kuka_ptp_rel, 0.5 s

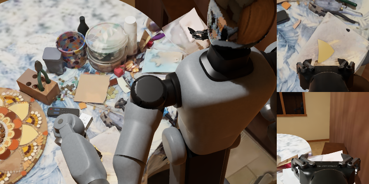R joints -81 78 30 115 9 -25 -7, 544 -211 161, 95 17 -26, 17 -99 -1, 102. L joints 147 -60 -85 -133 6 35 65, 88 422 64, 13 -11 -98, -67 -74 0, 86. Camera -546 420 1363, 55 -17 -82, -30 -95 0

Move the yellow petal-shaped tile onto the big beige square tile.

L: PTP_REL {A1 -5.14, A2 3.04, A3 11.24, A4 1.77, A5 3.45, A6 4.06, A7 -6.01}
L: GRIP(85.5)
